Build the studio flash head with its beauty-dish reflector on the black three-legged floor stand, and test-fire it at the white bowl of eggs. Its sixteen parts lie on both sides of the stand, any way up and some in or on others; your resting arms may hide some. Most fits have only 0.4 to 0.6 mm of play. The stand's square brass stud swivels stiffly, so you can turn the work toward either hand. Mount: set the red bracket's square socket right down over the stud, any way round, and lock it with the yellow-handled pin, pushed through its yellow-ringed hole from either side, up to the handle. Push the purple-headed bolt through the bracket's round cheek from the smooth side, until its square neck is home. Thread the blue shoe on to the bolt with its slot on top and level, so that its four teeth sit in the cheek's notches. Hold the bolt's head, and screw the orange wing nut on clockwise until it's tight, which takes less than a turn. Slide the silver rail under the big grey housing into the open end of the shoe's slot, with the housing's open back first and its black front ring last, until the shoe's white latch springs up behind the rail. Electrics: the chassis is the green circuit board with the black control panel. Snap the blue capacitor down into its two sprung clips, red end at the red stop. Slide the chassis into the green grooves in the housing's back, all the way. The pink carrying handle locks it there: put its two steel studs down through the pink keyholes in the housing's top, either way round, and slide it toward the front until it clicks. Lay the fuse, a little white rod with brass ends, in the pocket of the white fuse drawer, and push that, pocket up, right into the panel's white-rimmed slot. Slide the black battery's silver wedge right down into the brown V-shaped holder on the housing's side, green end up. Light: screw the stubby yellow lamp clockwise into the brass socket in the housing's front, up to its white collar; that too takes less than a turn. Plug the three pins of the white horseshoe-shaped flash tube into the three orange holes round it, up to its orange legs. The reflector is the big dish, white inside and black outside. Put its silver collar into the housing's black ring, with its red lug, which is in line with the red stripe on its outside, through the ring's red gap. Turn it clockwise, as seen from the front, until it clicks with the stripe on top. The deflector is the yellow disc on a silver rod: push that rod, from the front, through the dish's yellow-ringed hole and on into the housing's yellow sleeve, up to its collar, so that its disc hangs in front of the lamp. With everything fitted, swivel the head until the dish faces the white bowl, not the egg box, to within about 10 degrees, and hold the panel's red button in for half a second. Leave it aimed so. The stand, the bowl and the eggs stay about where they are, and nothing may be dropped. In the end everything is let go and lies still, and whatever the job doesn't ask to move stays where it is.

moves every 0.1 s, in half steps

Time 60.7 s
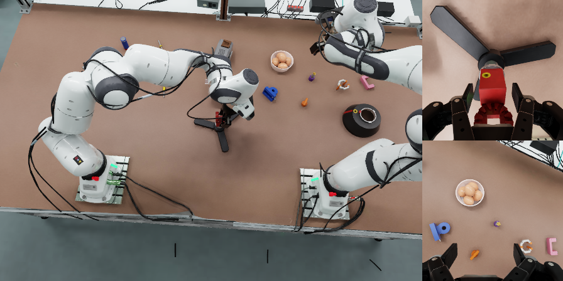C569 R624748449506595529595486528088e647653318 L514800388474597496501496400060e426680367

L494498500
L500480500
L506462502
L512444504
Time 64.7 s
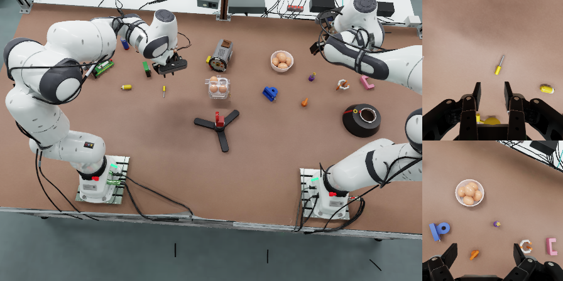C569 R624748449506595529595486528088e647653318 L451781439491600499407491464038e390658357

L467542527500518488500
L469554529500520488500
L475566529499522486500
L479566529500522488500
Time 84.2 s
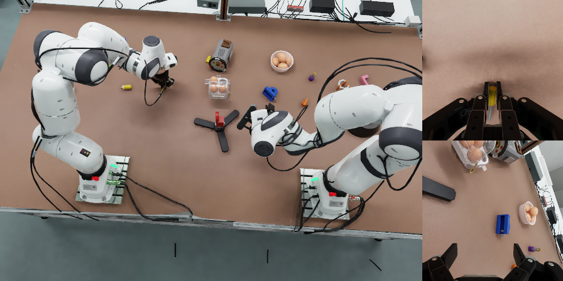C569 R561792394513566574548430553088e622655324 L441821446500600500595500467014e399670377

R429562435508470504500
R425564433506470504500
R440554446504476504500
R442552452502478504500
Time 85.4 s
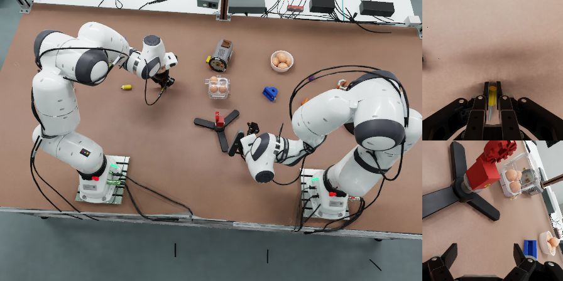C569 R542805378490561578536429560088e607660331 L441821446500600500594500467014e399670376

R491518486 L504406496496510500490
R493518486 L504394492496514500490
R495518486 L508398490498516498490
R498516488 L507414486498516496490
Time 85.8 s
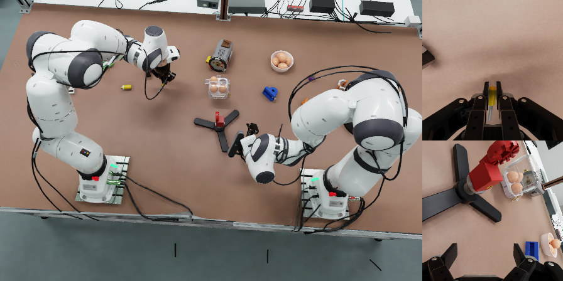C569 R541806377488562578536430561088e606660331 L444809447498600498593501463014e397666372

R500512492 L509432484496516496490
R500506498 L507448484496514496490
L507456486496512496490
R500498506 L506462488496508494490
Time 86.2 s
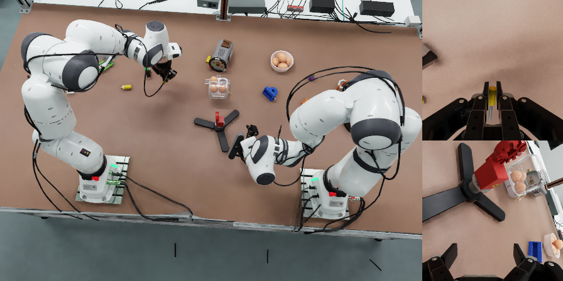C569 R541807376488562578535430562088e605661332 L446803446498600497591501458014e396664368

R500498504 L506464488498508494490
L506464488498508494490
L506464488498508494490
L505464486496508494490
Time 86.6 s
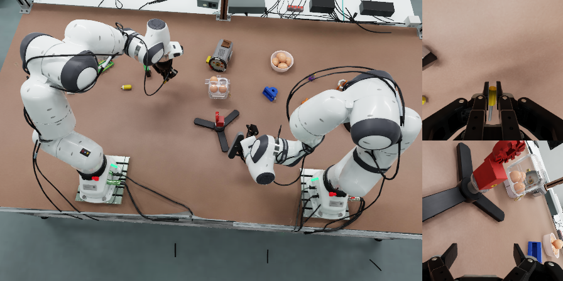C569 R541807377488562578536430562088e605661332 L447801446497600497589501455014e396663368

L502468488496506494490
L500472488498504494490
L500478490498502494490
L498480488498502494490
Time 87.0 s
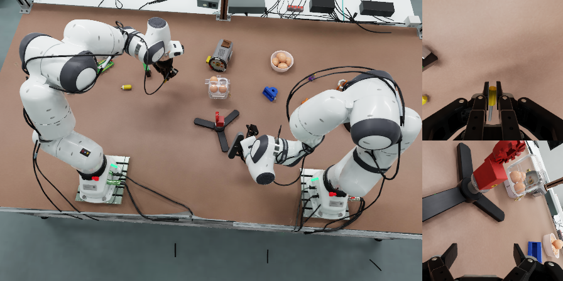C569 R541807376488562578536430562088e605661332 L447799446497600496589501454014e396663367

L498482488498502494490
L498482488498502494490
L498482488498502494490
L496486490
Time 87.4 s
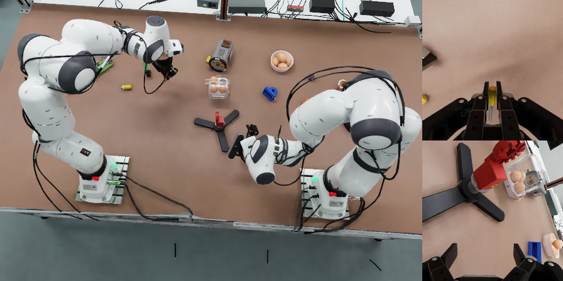C569 R541807376488562578536430562088e605661332 L448797445499600495588498453014e395662366

L494494490
L496500492
L498504494
L502504500
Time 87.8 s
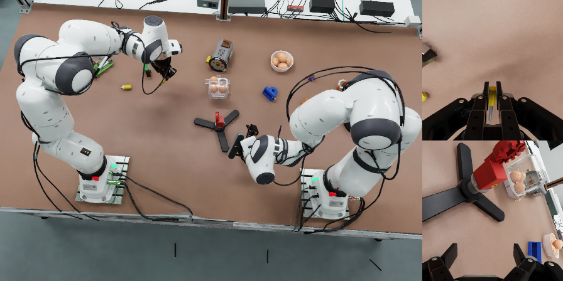C569 R541807376488562578536430562088e605661332 L447797443500600495588498453014e394661365

L504504504
L504502506
L504502506
L504502506
L504502506
L502502506
L502502504
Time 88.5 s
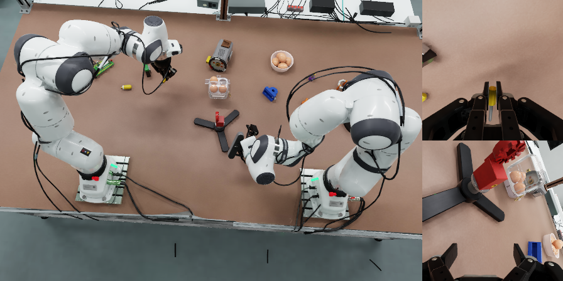C569 R541807376488562578536430562088e605661332 L447797444500600495588498453013e394661365

L502502504
L502502502
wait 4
L522482495498506500490
L544462488496512500490
L563444481494518500490
L551450480494516500490
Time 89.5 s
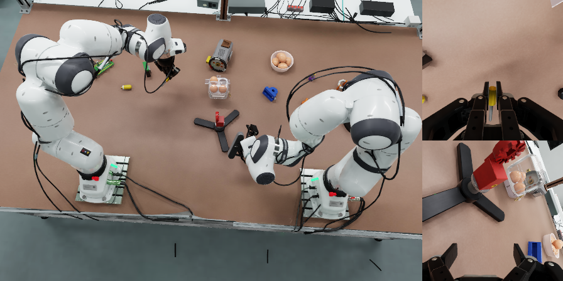C569 R541807376488562578536430562088e605661332 L453793443501600495586496449013e395661364

L555448476494516500490
L557450472492516500490
L565446465492520502490
L551456472494516502490
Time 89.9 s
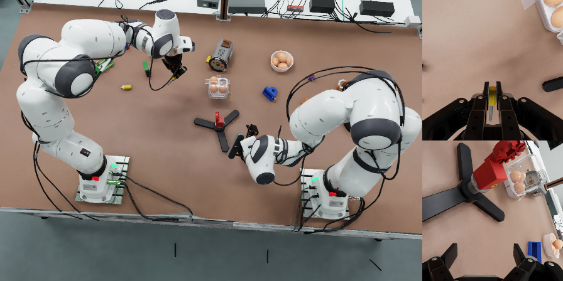C569 R541807376488562578536430562088e605661332 L462787440501600492581494442013e396661363

L557458470494516502490
L561464469494516502490
L573464465492518500490
L557472474494514502490
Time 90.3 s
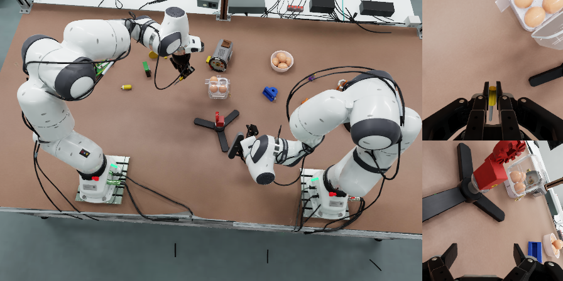C569 R541807376488562578536430562088e605661332 L472781436501600491577493436013e398661362

L563480473492514502490
L569486473492514502490
L581488471490516500490
L565494477492512502490
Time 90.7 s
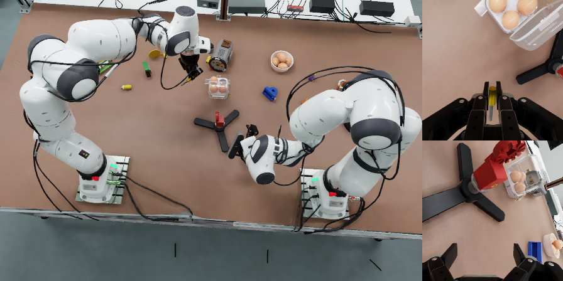C569 R541807376488562578536430562088e605661332 L482777431502599489572491431013e400662363

L569498477492514502490
L573500475492514502490
L583498471492516502490
L565500477494514502490
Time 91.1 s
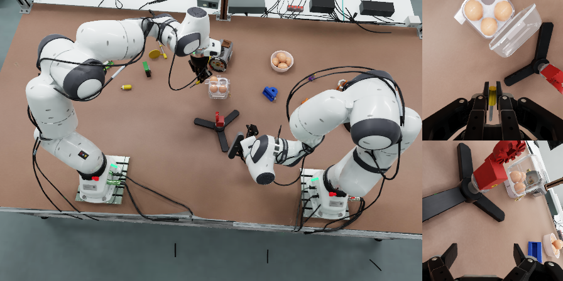C569 R541807376488562578536430562088e605661332 L492776427502599486567488427013e404665365

L569502477494514502490
L571506477494514502490
L579506473494516502490
L587510468494518502490
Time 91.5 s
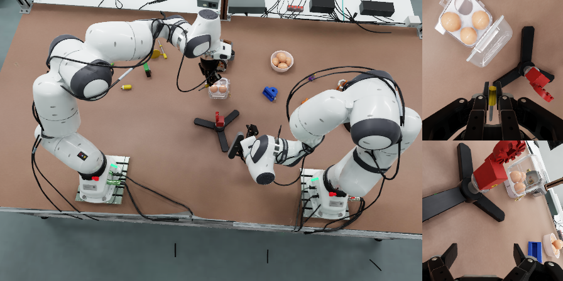C569 R541807376488562578536430562088e605661332 L503776422503599484562485423013e409668367

L591514466494520502490
L583516471494518504490
L581522473496518504490
L579526475496520504490
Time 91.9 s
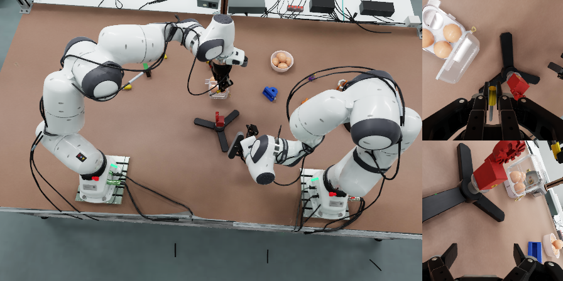C569 R541807376488562578536430562088e605661332 L516777415504598479555481419013e415674370

L569526481498518504490
L571528479498518504490
L573532477500520504490
L567532479500520504490
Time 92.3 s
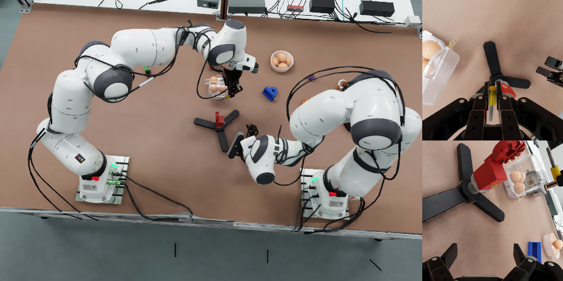C569 R541807376487562578536430562088e605661332 L527780410504597476548478415013e422680372

L569538475500520504490
L571542471498522502490
L575546469498522502490
L553538482500518504490
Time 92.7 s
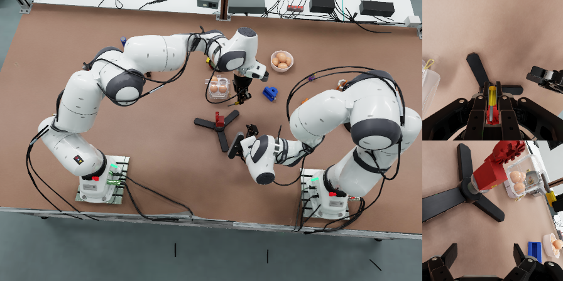C569 R541807376487562578536430562088e605661332 L538785403504596473539474412013e429688374

L551544480500520502490
L549550476500522500490
L553556470498526500490
L542568460498532498490
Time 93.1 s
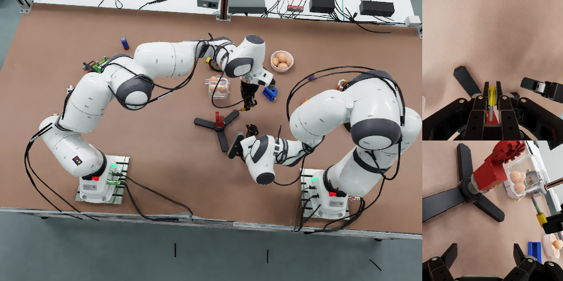C569 R541807376487562578536430562088e605661332 L546791398503595470529471409013e434696374

L532580455496538496490
L519566467498530498490
L493556478498528496490
L474544489500526494490
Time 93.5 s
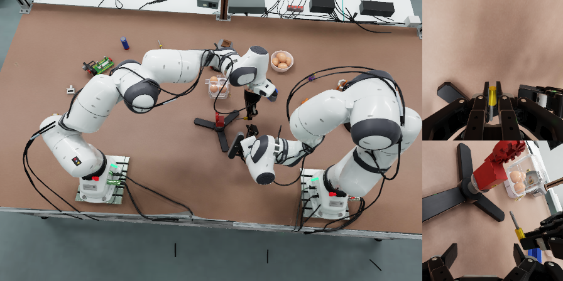C569 R541807376488562578536430562088e605661332 L548800391502594465514466407013e438703375

L472530497502520496490
L456522498502518498490
L448514500502516500490
L448508500504514500490
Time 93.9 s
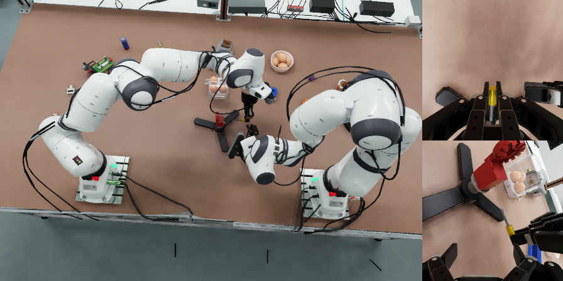C569 R541807376488562578536430562088e605661332 L546803390503593463506463407013e436702377

L446502500504510502490
L448498498506506502490
L450496496506504504490
L456496496506504504490
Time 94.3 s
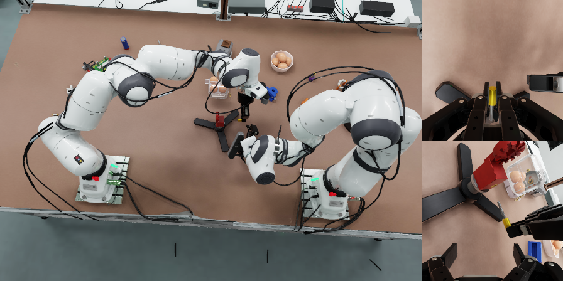C569 R541807376488562578536430562088e605661332 L542804390503593463504463407013e433699378

L458496496506504504490
L460498498506504504490
L458498498504504504490
L462498498504504504490
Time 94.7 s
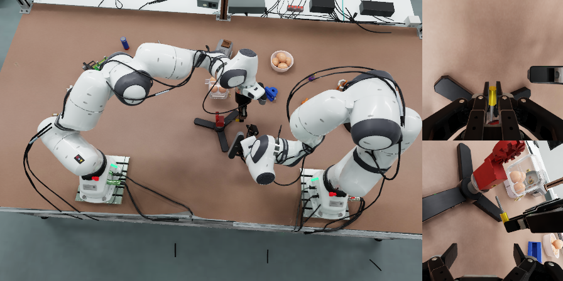C569 R541807376488562578536430562088e605661332 L539804390502593463503463407013e432696378

L468498497
L474496497
L478496497
L480496499
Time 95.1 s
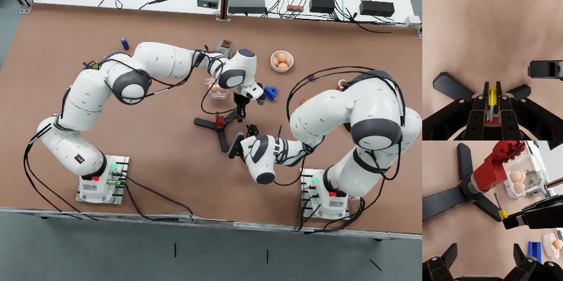C569 R541807376488562578536430562088e605661332 L537804390501593463503463407013e431695378

L482498501
L486498503
L490500504
L496502504
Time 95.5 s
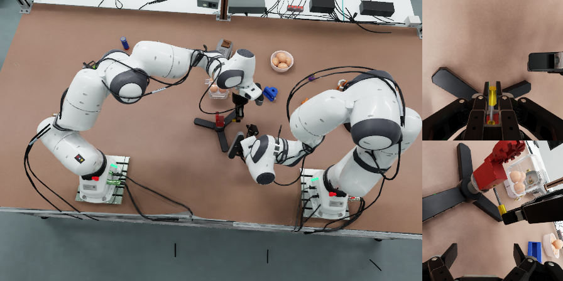C569 R541807376488562578536430562088e605661332 L535803390500594465502465407013e430693377

hold
L502502502
L504502500
L504502500
L504502500
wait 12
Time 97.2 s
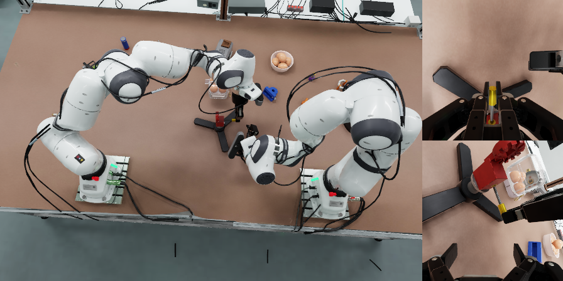C569 R542807376488562578536430562088e605661332 L535803390500594465502465406013e429693377

L502502504508496502490
L500502506516492501490
L498502504514492501490
L490500496510496502490
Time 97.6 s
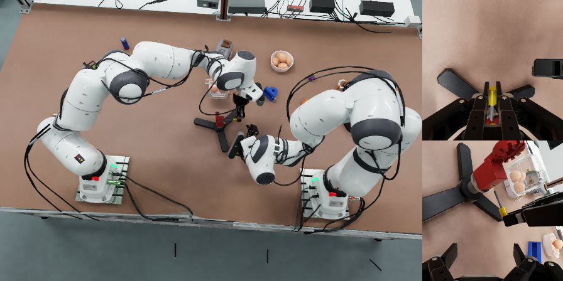C569 R542807376488562578536430562088e605661332 L537804391502595469505469405013e430693377

L482498497506500504490
L476494501506500504490
L472492503506500504490
L470492503506500504490
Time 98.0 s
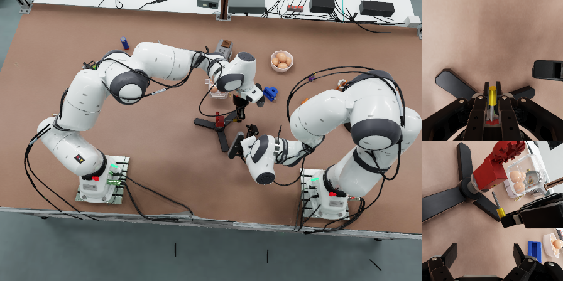C569 R542807376488562578536430562088e605661332 L536805390501595470506470405013e430693377

L466490503506500502490
L462490504506500502490
L462488504
L462486506
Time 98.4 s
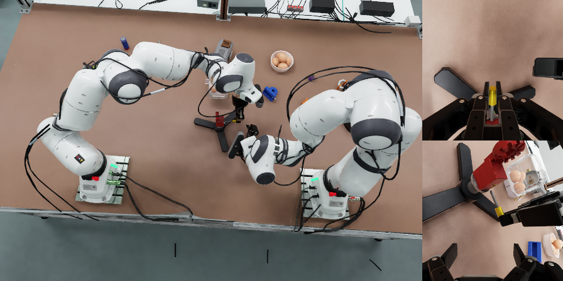C569 R542807376488562578536430562088e605661332 L535805390502595470506470405013e429692376

L466486505
L470486505
L472488505
L474488505
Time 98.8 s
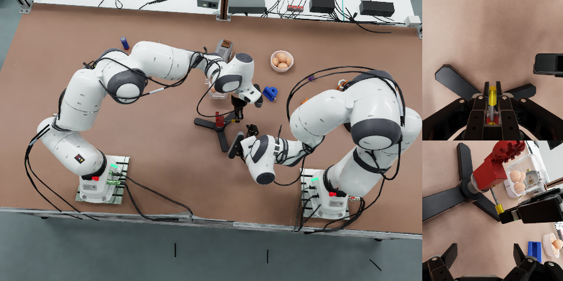C569 R542807376488562578536430562088e605661332 L534805390502596471506471404013e429690376

L476490503
L478492499
L480496497
L482500497
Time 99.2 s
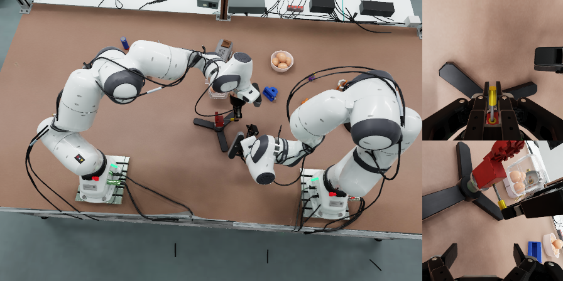C569 R542807376488562578536430562088e605661332 L532803391502596474506473404013e427688375

L488504496
L500504496
L508502496
L512500496
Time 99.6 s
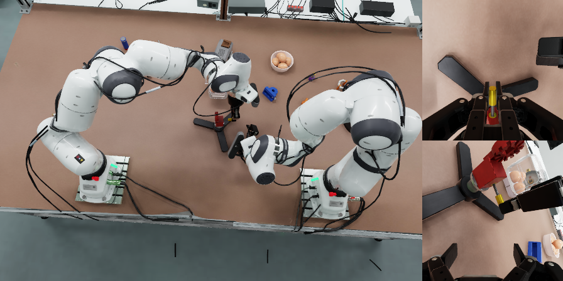C569 R542807376488562578536430562088e605661332 L530803391500596473507473404013e427687375

L512500496
L512500498
L512502498
L512502498
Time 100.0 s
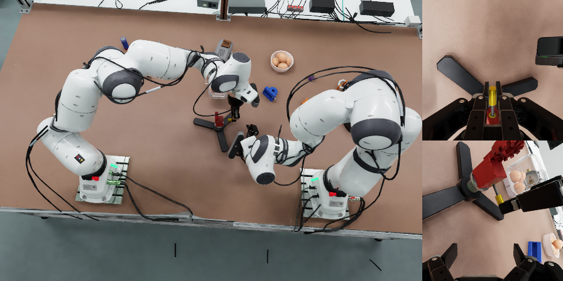C569 R542807376488562578536430562088e605661332 L530803391500596473506473404013e427687375

L512502498
L512502498
L510502498
L508502498
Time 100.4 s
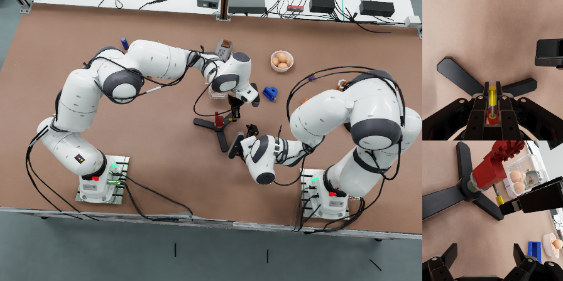C569 R542807376488562578536430562088e605661332 L531803391501596472506472404013e427687375

L506502498
L504502498
hold
hold
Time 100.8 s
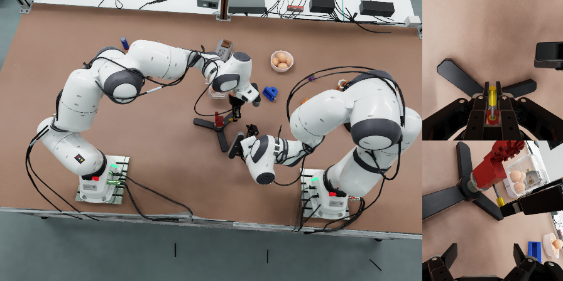C569 R542807376488562578536430562088e605661332 L531803391501596472506472404013e427688375

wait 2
L496502500500500502490
L492504502502500504490
L490506500494500504490
L490508498488500504490
L490506494494500504490
L494504488500500502490
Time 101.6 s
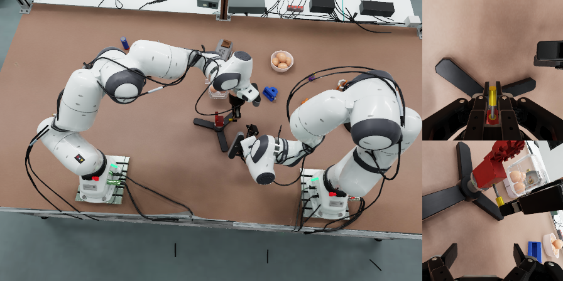C569 R541807376488562578536430562088e605661332 L531803391499595470506470405013e428689376

L492498490510498502490
L492494492516498501490
L490494500514500501490
L486494511510498500490
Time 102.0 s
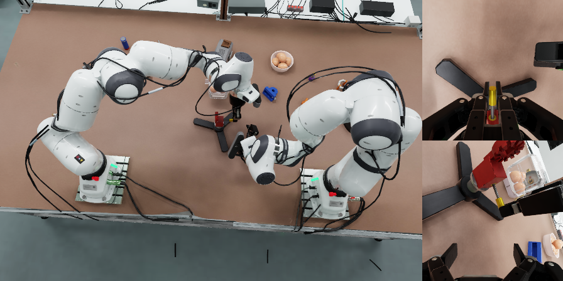C569 R541807376488562578536430562088e605661332 L531803390499596471505471404013e428689375

L483498513500498500490
L481504517492498500490
L480506509496498500490
L480510503
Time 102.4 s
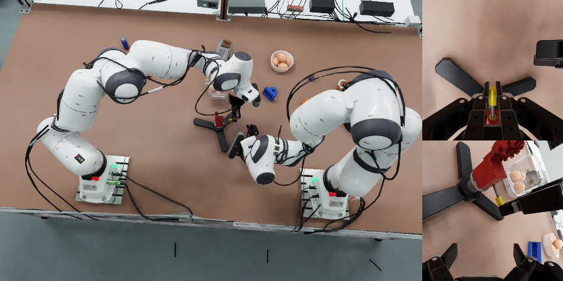C569 R541807376488562578536430562088e605661332 L531804390499595470506470405013e428689376

L484508495506498502490
L484504489512498502490
L484504489514498501490
L482500495512498502490
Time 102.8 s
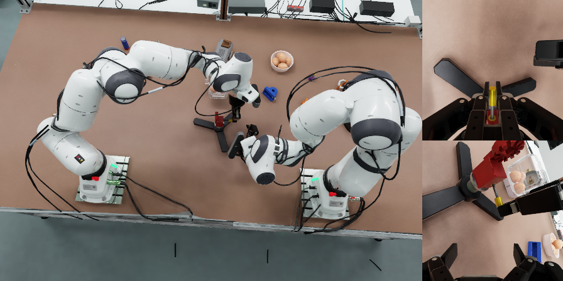C569 R542807376488562578536430562088e605661332 L531804390499596471505471405013e428689375

L480494501506496502490
L480494505504496502490
L480496507
L480496507
L480496507
L480496507
L480496507
L480496507
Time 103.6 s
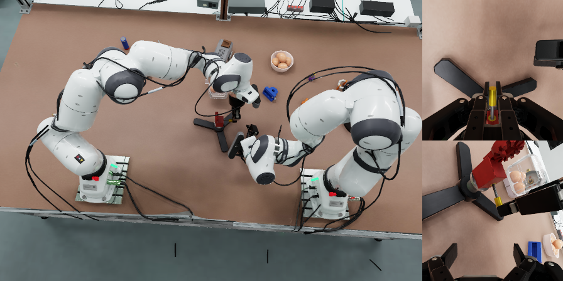C569 R542807376488562578536430562088e605661332 L531804390499596471505471404013e428688375

L480496507
L482496505
L482496505
L484496505
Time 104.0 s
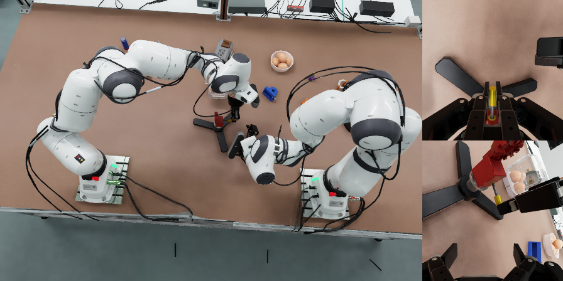C569 R542807376488562578536430562088e605661332 L530804390500596472507472404013e427687375

L488498504
L492498504
L494496504
L496496504
